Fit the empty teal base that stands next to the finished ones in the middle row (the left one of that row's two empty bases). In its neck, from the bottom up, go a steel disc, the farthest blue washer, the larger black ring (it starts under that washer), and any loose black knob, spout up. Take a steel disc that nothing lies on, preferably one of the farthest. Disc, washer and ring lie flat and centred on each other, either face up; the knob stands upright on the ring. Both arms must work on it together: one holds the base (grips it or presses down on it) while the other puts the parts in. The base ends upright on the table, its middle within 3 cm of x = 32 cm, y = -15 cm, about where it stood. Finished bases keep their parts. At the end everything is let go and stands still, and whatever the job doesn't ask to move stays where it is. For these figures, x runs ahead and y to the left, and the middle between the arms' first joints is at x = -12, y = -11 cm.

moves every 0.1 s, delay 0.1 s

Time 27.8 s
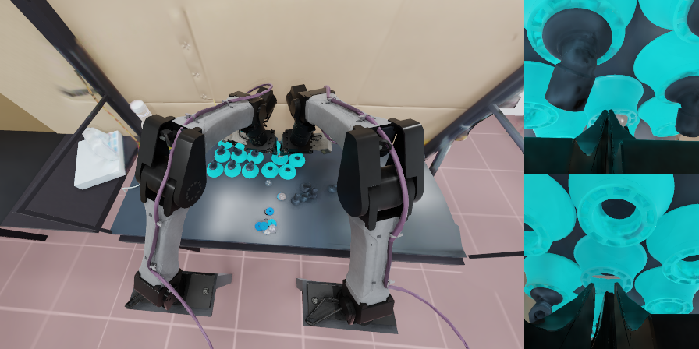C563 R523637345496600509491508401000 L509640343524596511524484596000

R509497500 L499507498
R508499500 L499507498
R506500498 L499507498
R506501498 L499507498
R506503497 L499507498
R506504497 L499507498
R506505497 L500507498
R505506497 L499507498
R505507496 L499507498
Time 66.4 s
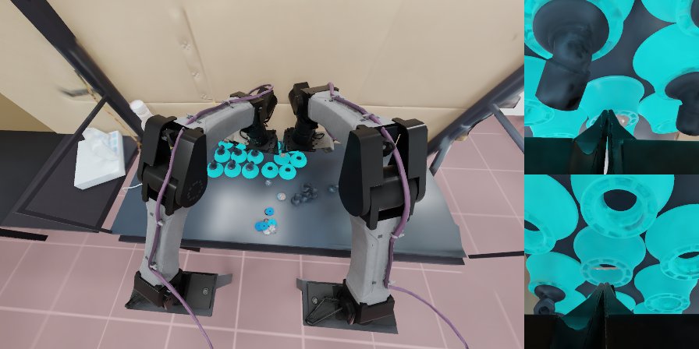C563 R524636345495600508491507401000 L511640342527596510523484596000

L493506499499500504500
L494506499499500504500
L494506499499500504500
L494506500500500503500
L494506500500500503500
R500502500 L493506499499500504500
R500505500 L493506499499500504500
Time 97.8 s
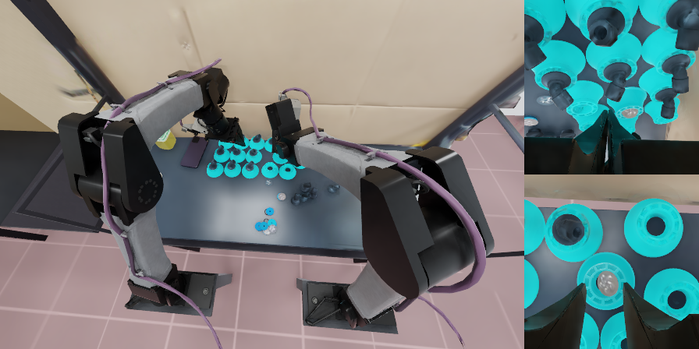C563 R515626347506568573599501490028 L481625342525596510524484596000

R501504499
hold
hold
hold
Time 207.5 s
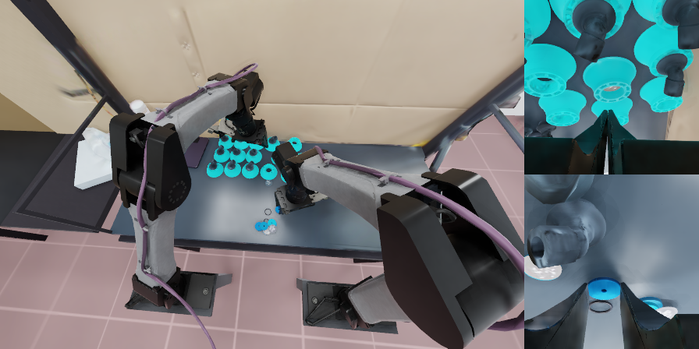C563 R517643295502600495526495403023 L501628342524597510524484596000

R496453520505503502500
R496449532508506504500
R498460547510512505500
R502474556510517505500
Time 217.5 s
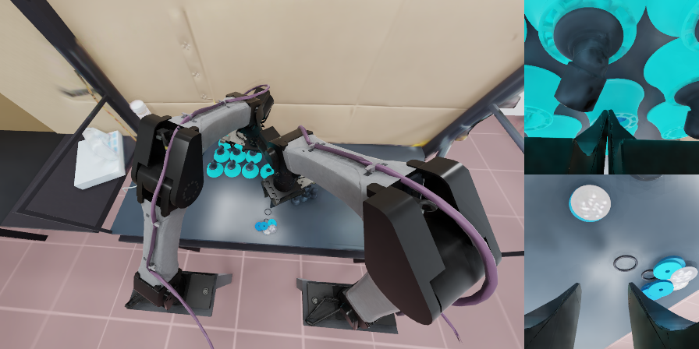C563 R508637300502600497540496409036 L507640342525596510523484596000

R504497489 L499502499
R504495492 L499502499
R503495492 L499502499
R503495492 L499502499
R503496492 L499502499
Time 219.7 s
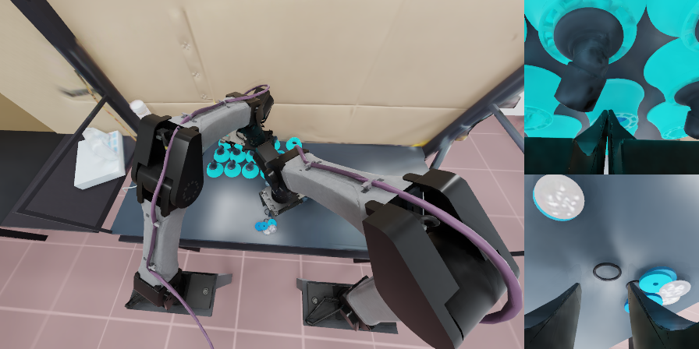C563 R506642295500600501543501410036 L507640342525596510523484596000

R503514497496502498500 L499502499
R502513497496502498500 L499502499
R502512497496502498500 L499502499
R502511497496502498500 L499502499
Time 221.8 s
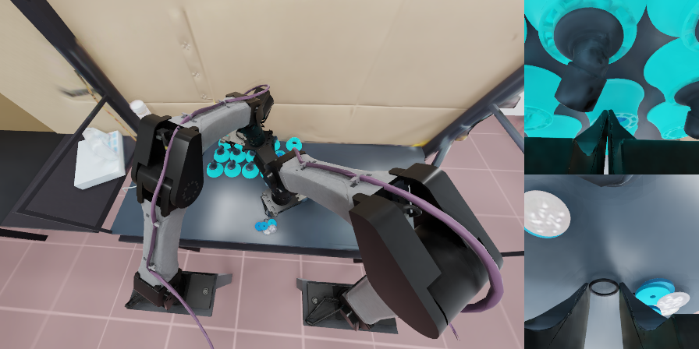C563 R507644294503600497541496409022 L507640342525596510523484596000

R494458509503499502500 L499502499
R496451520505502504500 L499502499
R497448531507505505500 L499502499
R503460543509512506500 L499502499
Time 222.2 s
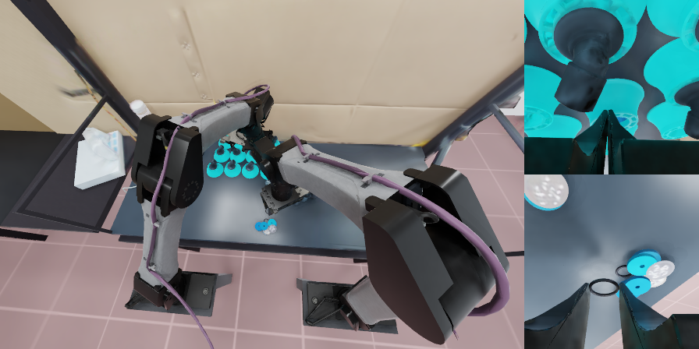C563 R507634295504600494540493409022 L507640342525596510523484596000

R510472553509519506500 L499502499
R514482557508525506500 L499502499
R513488559507528506500 L498502500
R513493558506528506500 L498502500
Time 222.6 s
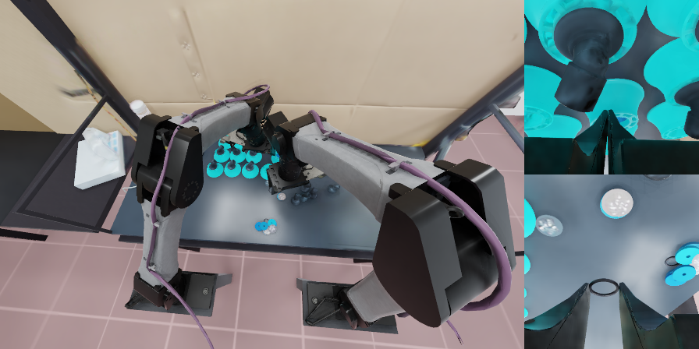C563 R513629310500600501518501402022 L507640342525596510523484596000

R512493562506528506500 L499502499
R512493564505521505500 L499502499
R512495565504514505500 L499502499
R510501555503507504500 L499502499
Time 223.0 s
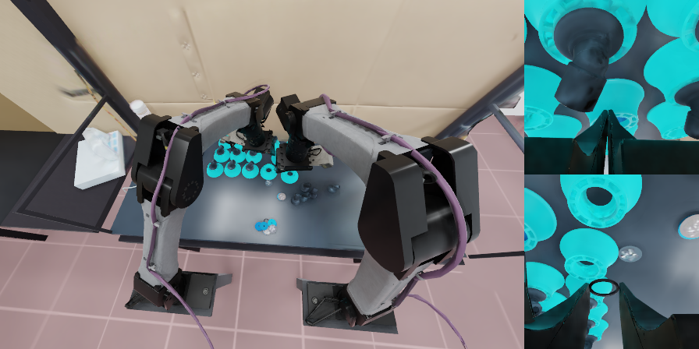C563 R519629330498600507494507400022 L507640342525596510523484596000

R507506546502503503500 L499502499
R503508532 L499502499
R501508524501499503500 L499502499
R500504516501498503500 L499502500
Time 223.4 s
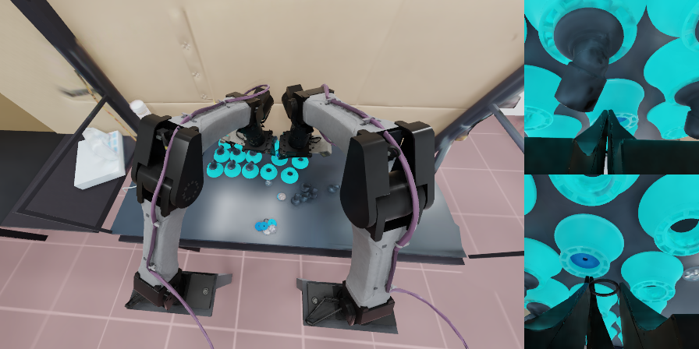C563 R521635340498600507490506401022 L507640342525596510523484596000

R500502513502498503500 L498502500
R500500511502499503500 L498502500
R500500511503499503500 L499502499
R500500510502499502500 L499502499
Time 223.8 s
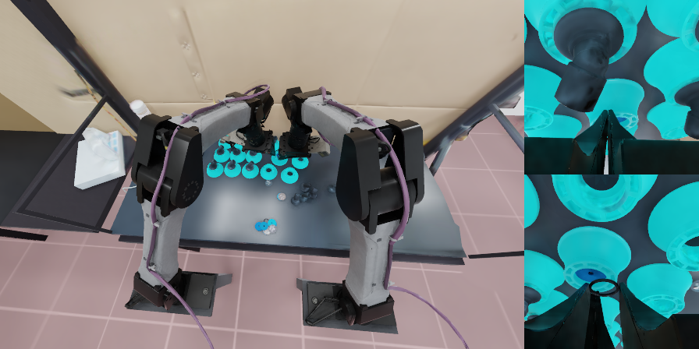C563 R521637342498600506490506401022 L507640342525596510523484596000

R500500508 L499502499
R501499507 L499502499
R500497507502499502500 L499502499
R500497507502499502500 L499502499
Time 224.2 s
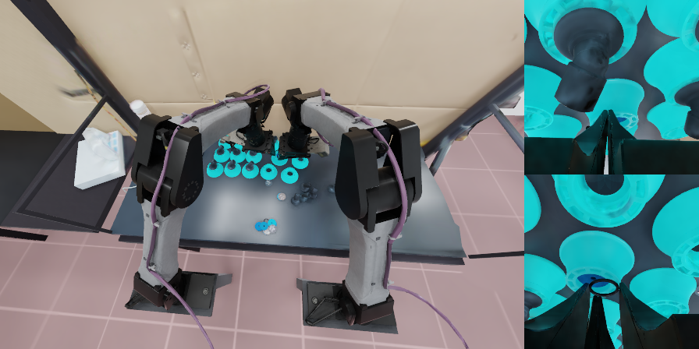C563 R521638342498600506490506401022 L507640342525596510523484596000

R501497507502499502500 L499502499
R501497507502499502500 L499502499
R501497507 L498502500
R501497505 L498502500
R500497505 L499502499
R499497504 L499502499
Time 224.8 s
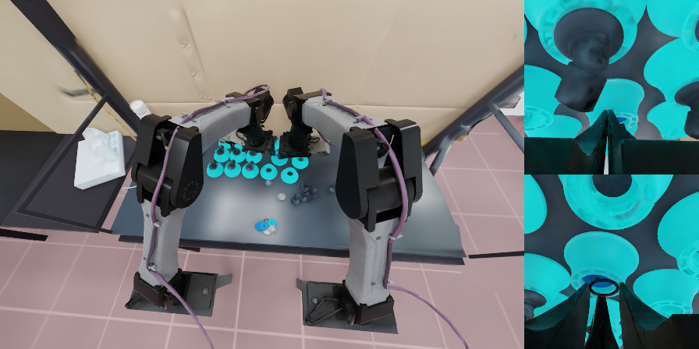C563 R522638343497600507491507401022 L507640342525596510523484596000

R499497503 L499502499
R499498501 L499502499
L499502499
L498502500
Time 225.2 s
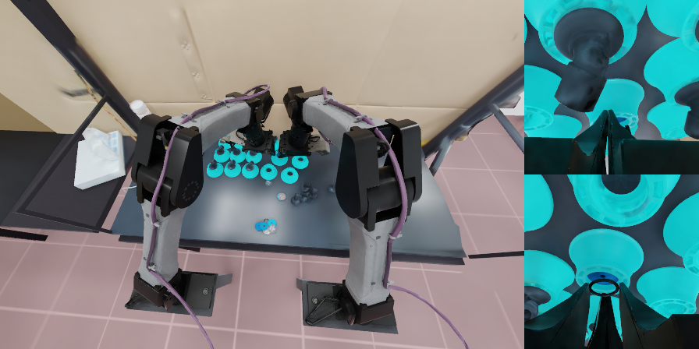C563 R521637344496600508491508401022 L507640342525596510523484596000

L498502500
R500499501 L499502499
R500499502 L499502499
L499502499
L499502499
R501502498 L499502499
R500502498 L498502500
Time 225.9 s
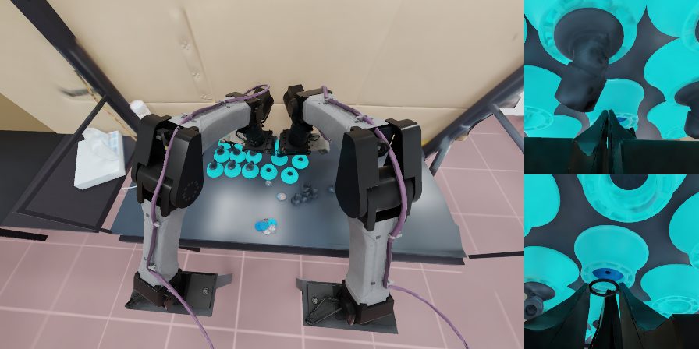C563 R521637344496600509491508401022 L507640342525596510523484596000

R500502498 L498502500
R501502498 L499502499
R501502498 L499502499
R500501498 L499502499
R500501498 L499502500
L499502500
L499502500
L499502500
L499502500
L499502500
L499502500
L499502499
L499502500
L498502500
R501501499 L498502500
R501501499 L499502499
R501501499 L499502499
R501501499 L499502499
R501501498 L499502500
L498502500
L498502500
L499502499
L499502499
L499502499
L499502499
L499502499
L498502500
L498502500
L499502500
L499502499
L499502499
L499502499
L499502500
L498502500
L498502500
L499502499
L499502499
L499502499
L498502500
L499502500
L499502499
R500499501500500500514 L499502499
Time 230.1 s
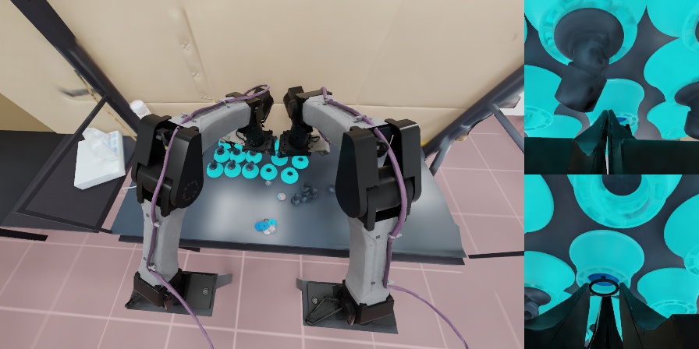C563 R521638344496600508491507401022 L507640342525596510523484596000

R500499501500500500506 L498502500
L498502500
R500499502 L499502500
R500499502 L499502499
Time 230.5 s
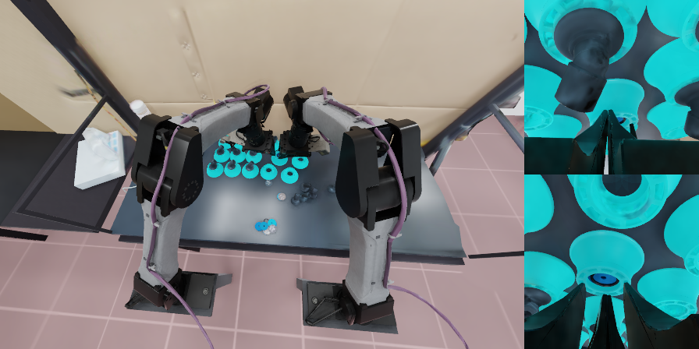C563 R522638344496600508491507401028 L507640342525596510523484596000

R499499502 L499502499
R499499502 L499502499
R499499502 L499502500
R499499502 L498502500
R499499502 L498502500
R499499502 L499502499
R499499502 L499502499
R499499502 L499502499
L499502500
L498502500
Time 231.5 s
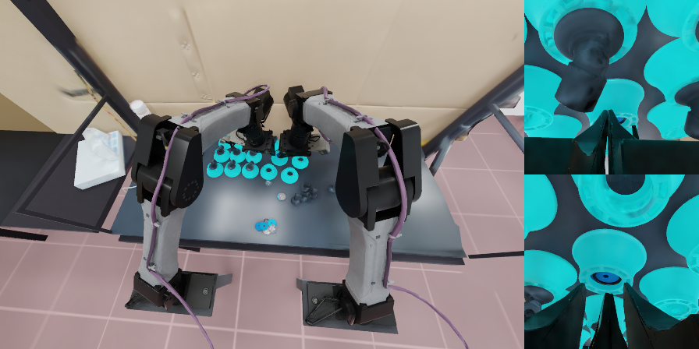C563 R521637344496600509491508401028 L507640342525596510523484596000

L498502500
L499502499
L499502499
R502494498 L499502499
R504488496 L498502500
R512477490500500500507 L498502500
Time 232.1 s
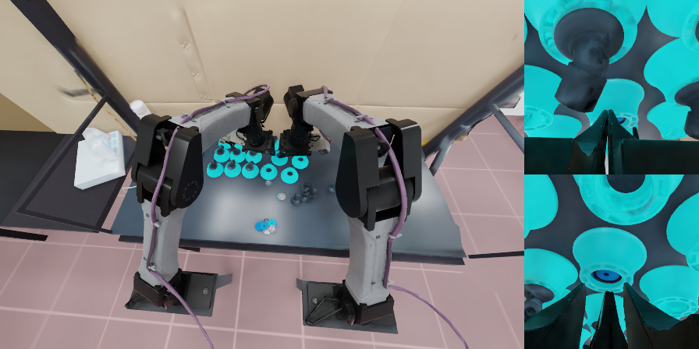C563 R522637343496600507491507401028 L507640342525596510523484596000

R520467486502500501507 L499502499
R533463477504500501505 L499502499
R543467464503500501500 L499502500
R550482454 L498502500
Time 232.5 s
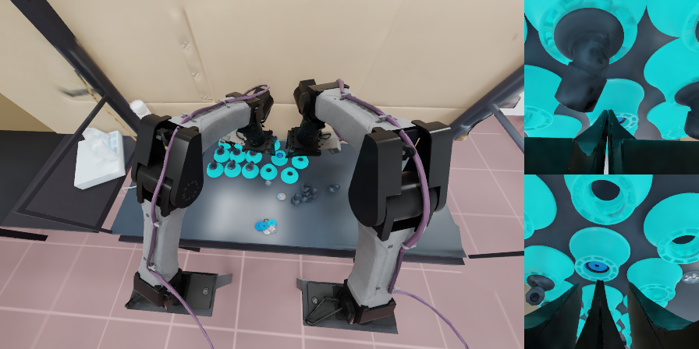C563 R531628337496600508489508401034 L507640342525596510523484596000

R552494451500499501500 L499502500
R548502452500499501500 L499502500
R544506454 L499502499
R536508460 L499502500
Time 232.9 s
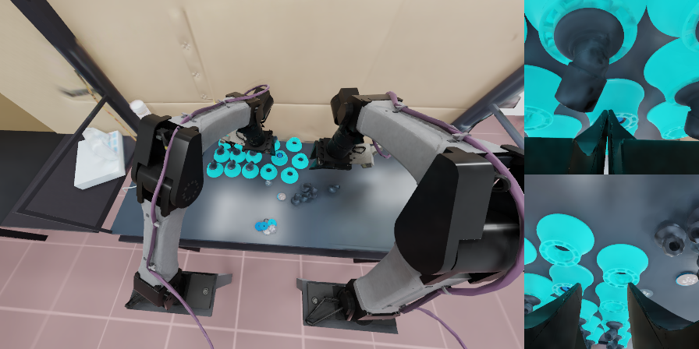C563 R549627323496600508485508401034 L507640342525596510523484596000

R532510463500497500500 L498502500
R525510469500497500500 L498502500
R520510473500497501500 L499502500
R513508479500497501500 L499502499
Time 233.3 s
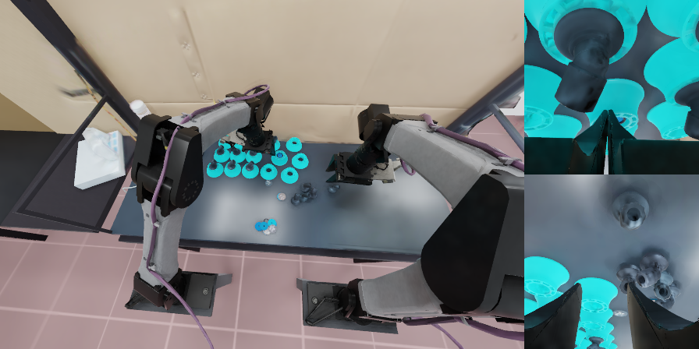C563 R560630314497600508485507401034 L507640342525596510523484596000

R507507483500497501500 L499502499
R502504488 L499502500
R499502491 L499502500
R498501492 L499502500
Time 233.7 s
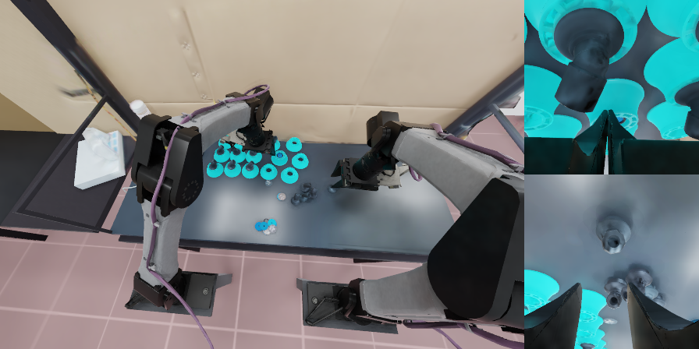C563 R562631312496600507487507401034 L507640342525596510523484596000

R498501493 L498502500
R498501493 L498502500
R498501493 L499502500
R499501494 L499502499
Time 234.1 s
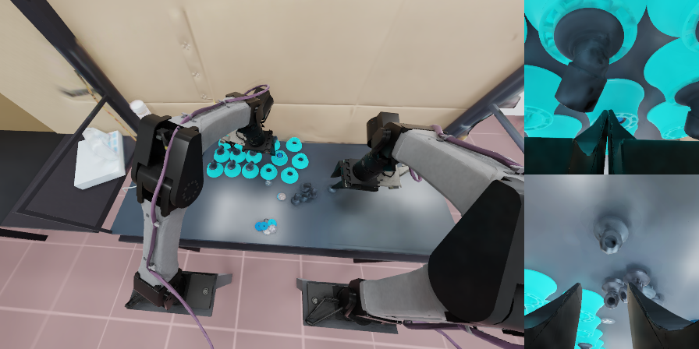C563 R562631311496600508488507401034 L507640342525596510523484596000

R500500497 L499502500
L498502500
L498502500
L499502499
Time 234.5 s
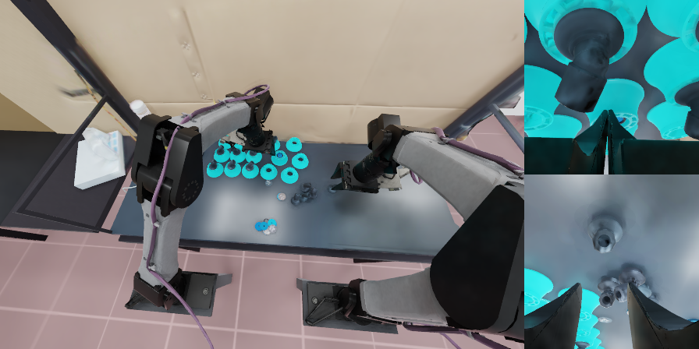C563 R562632310496600508488507401034 L507640342525596510523484596000

R503502499500503500500 L499502499
R506504499500506500500 L499502500
R508505498500509500500 L498502500
R509506499500511500500 L498502500
R508509500500510500500 L499502500
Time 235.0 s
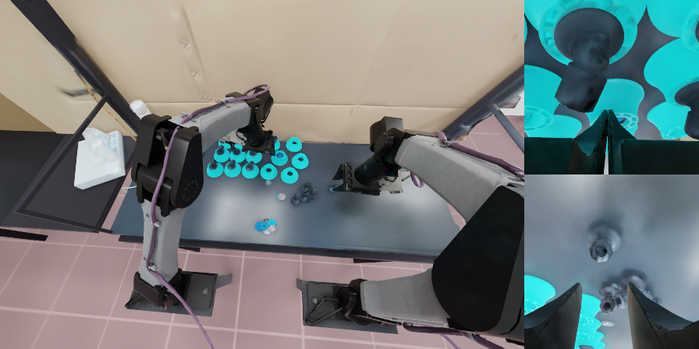C563 R564633309496600509482508402034 L507640342525596510523484596000

R507512501499508500500 L499502499
R504516500498505500500 L499502499
R502520501498504500500 L499502500
R500521499497503500500 L498502500
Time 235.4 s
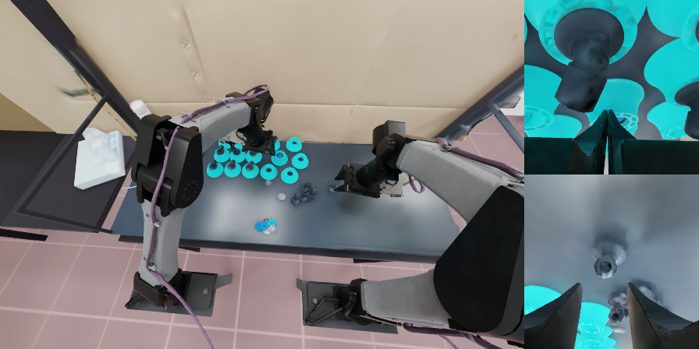C563 R566635310497599513478512403034 L507640342525596510523484596000

R500521497495503500500 L498502500
R500517496495502501500 L499502500
R500513497495502500500 L499502499
R500511497496502500500 L499502500
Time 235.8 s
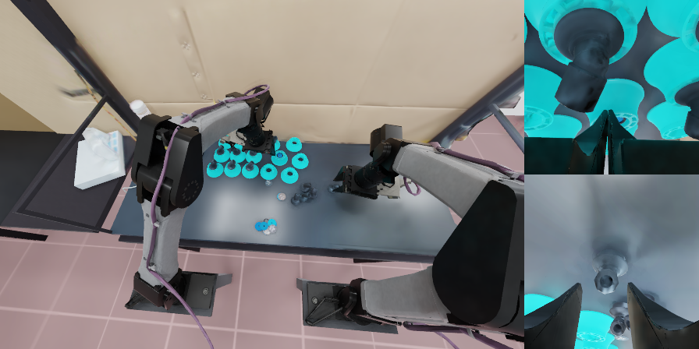C563 R566638310497599512477511403034 L507640342525596510523484596000

R500511497496502500500 L498502500
R500511497496502500500 L499502500
R500510497496502500500 L499502499
R500508498496501500500 L499502500
R500505499 L498502500
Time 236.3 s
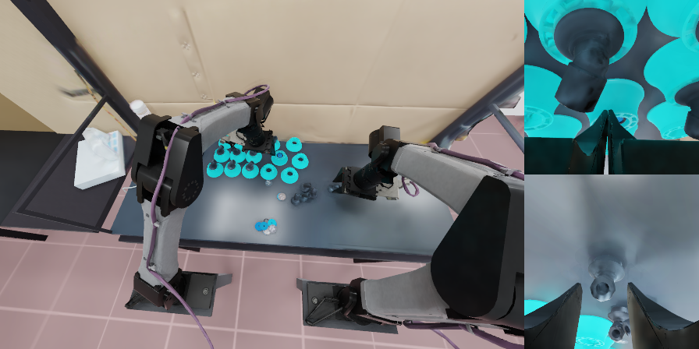C563 R565640310496599510475509403034 L507640342525596510523484596000

R501502500 L498502500
L499502500
L499502499
L499502499
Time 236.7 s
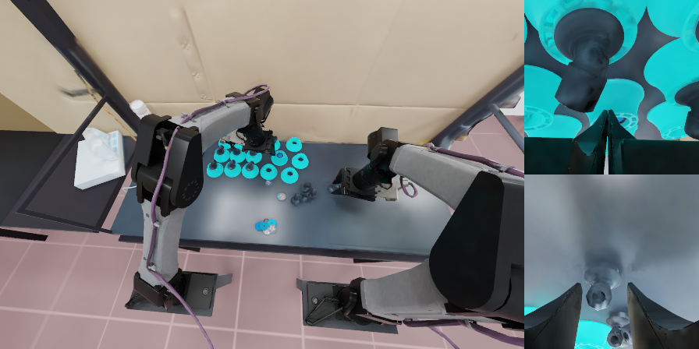C563 R566641309496600508475507403034 L507640342525596510523484596000

R500499502 L499502500
R500498502 L499502500
R501498502 L498502500
R501498502 L498502500
R500498503 L499502500
R500498503 L499502499
R500498502 L499502500
L498502500
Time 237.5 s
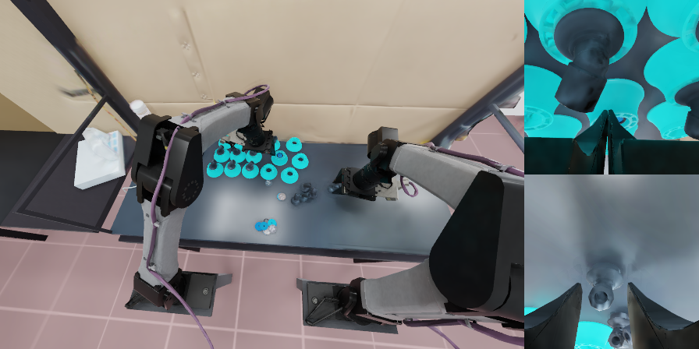C563 R566641310497600509475508403034 L507640342525596510523484596000

L499502500
L499502499
R500499501501500500475 L499502500
R500499501501500500475 L498502500
R500499500500500500486 L498502500
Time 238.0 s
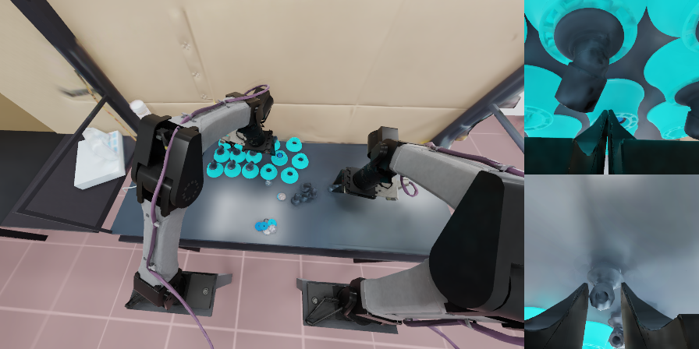C563 R566641310497600509475508403016 L507640342525596510523485596000

R500500499500500500494 L499502500
R500499500501500500494 L499502499
R500499500500500500494 L499502500
L499502500
L498502500
L498502500
L499502500
L499502499
L499502499
L498502500
L498502500
R500496505502500500490 L498502500
R501492510504500500490 L499502499
R501486509503500500490 L499502499
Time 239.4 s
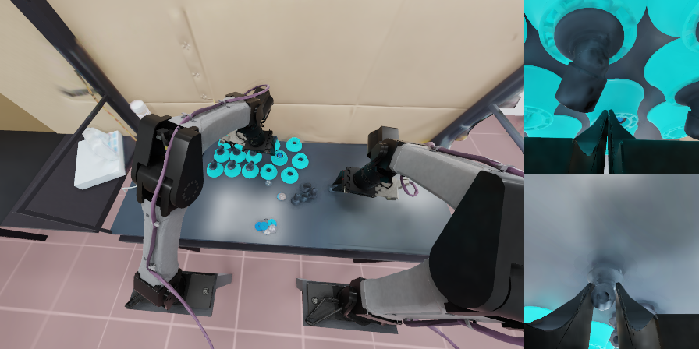C563 R566640311497599510475509404016 L507640342525596510523485596000

R500482505 L499502500
R499475503 L498502500
R499468502 L498502500
R491463511504499500490 L499502500
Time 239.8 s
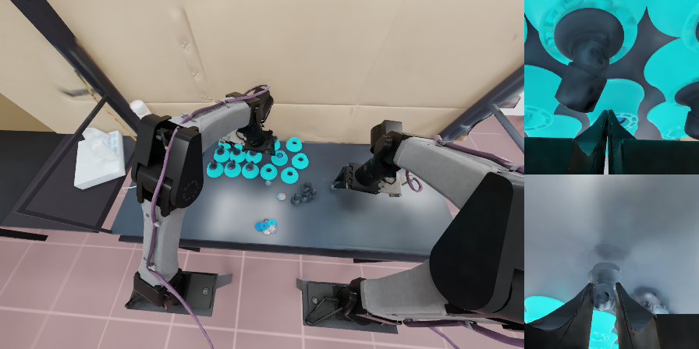C563 R566634311497600508475507403016 L507640342525596510523485596000

R482462519505498500490 L499502500
R467475530507495501490 L499502500
R457487536508493502490 L498502500
R451497539507492503490 L499502500
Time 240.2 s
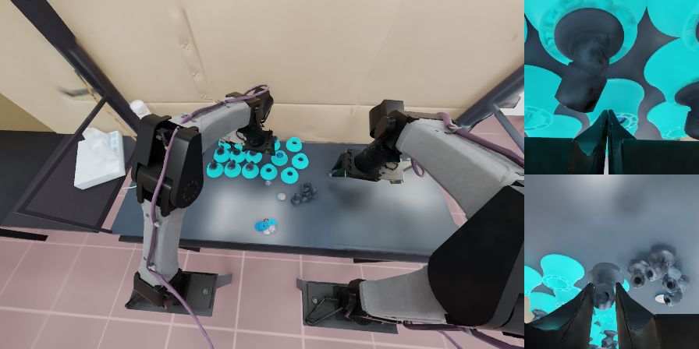C563 R558623319497599515481514403016 L507640342525596510523485596000

R449503543507492504490 L499502500
R450506541506494504490 L499502500
R452507539504495504490 L498502500
R457511533502498504490 L498502500
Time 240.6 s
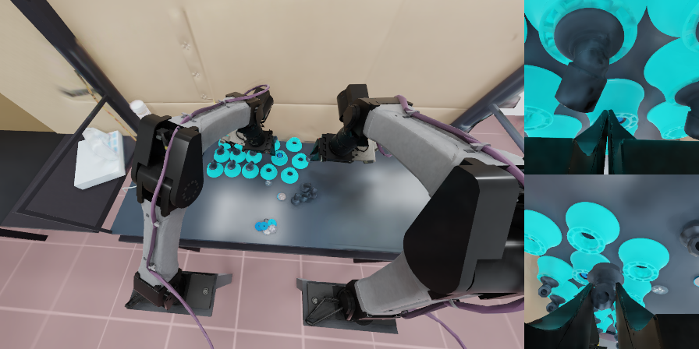C563 R542623333494597522490522403016 L507640342525596510523485596000

R461515529500500503490 L499502499
R468520521 L499502499
R472523516 L498502500
R481521510 L499502500
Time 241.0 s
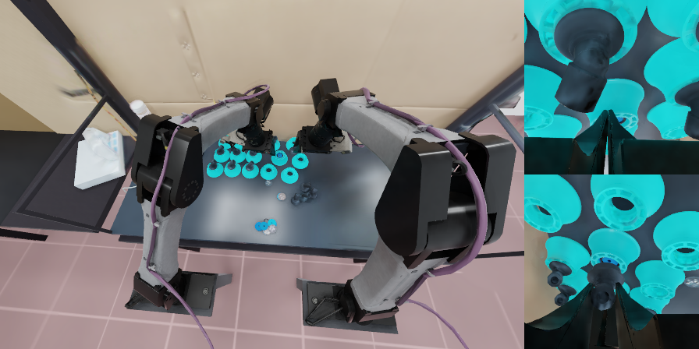C563 R531627342491597523491522403016 L507640342525596510523485596000

R486516507 L499502500
R492510505 L499502500
R495508505 L498502500
R496507504 L498502500
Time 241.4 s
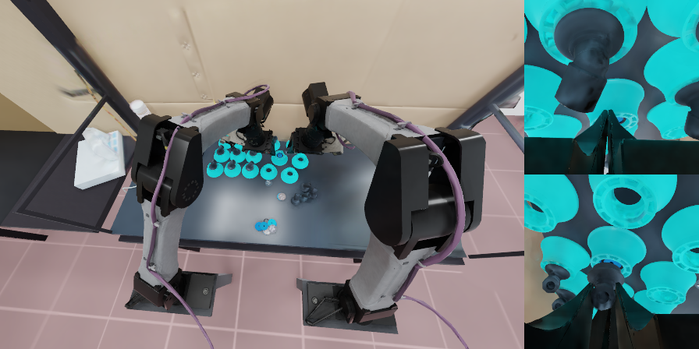C563 R529629342491597523490522403016 L507640342525596510523485596000

R497508503 L499502500
R497508503 L499502499
R497508502 L499502500
R497507501 L498502500
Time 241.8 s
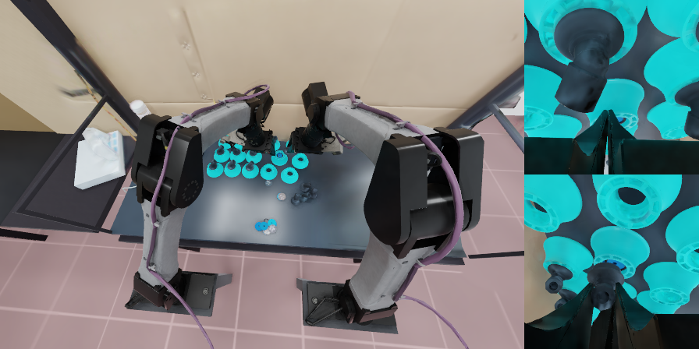C563 R528630343491597523489522403016 L507640342525596510523485596000

R498504501 L498502500
L499502500
L499502499
L499502500
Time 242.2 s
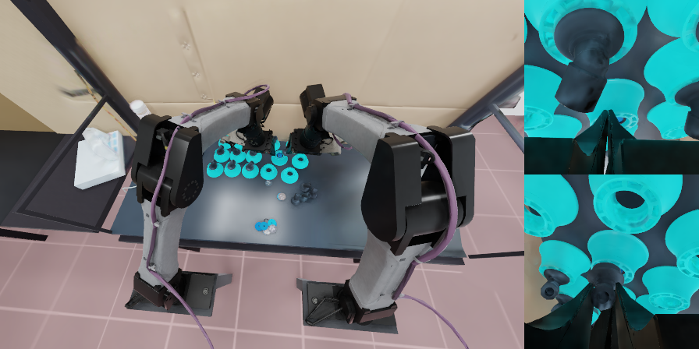C563 R528631343491597522490521403016 L507640342525596510523485596000

L498502500
R495501501 L498502500
R490502502 L499502500
R488503502 L499502499
R488504501 L499502500
R492505500 L498502500
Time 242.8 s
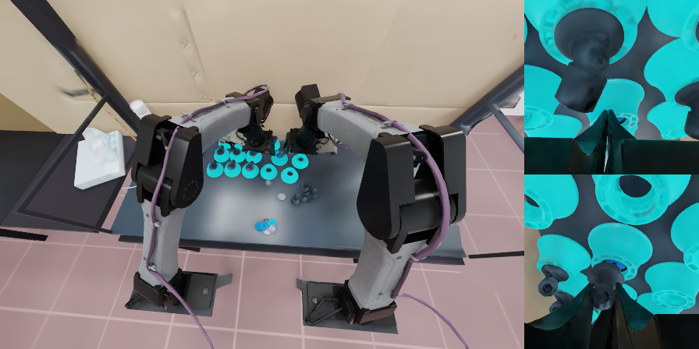C563 R524632344491597522490522403016 L507640342525596510523485596000

R494506500 L499502500
R496506499 L499502500
R498508497 L499502500
R500508496 L498502500
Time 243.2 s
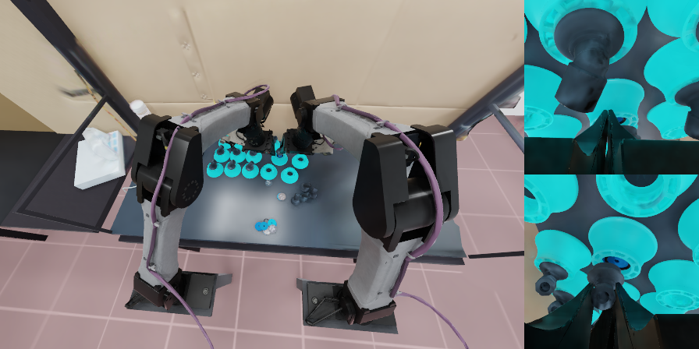C563 R522633345491597524490523403016 L507640342525596510523485596000

R501508493 L498502500
R502509490 L499502500
R502510488 L499502500
R502511487495500499490 L499502500
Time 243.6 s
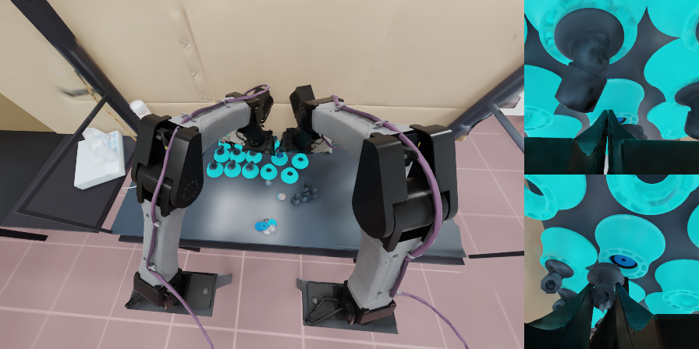C563 R522633346491596525489524404016 L507640342525596510523485596000

R503510487493500498490 L498502500
R503510488490500497490 L498502500
R501508491488500497490 L498502500
R499504497490499497490 L499502499
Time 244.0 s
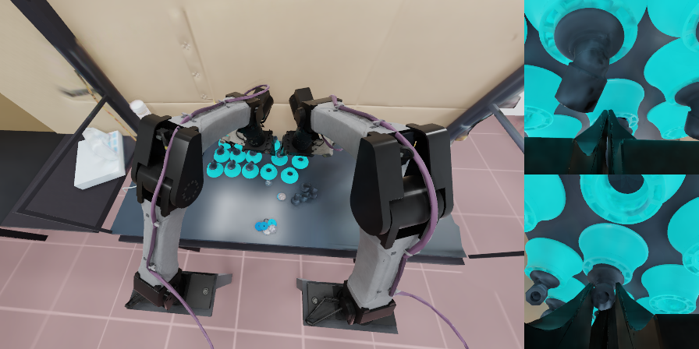C563 R523635343493598517490516402016 L507640342525596510523485596000

R499503498490499497490 L499502500
R499503498493499497490 L499502500
R500503498497499499490 L498502500
R500503496 L498502500
